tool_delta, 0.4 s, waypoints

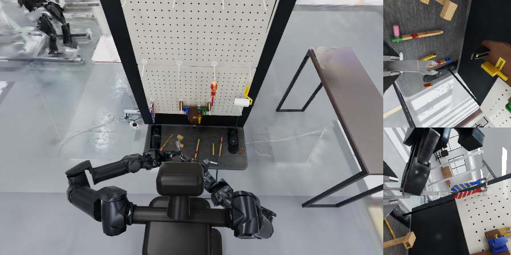R -41 1167 547, -69 3 72, 69 31 65, 23. L -76 1147 580, 74 49 46, 67 -62 -41, 14. Camera 1369, 0 83 55, 100 -1 0

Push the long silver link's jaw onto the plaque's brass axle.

R498502499499499501503 L500502500498500500486
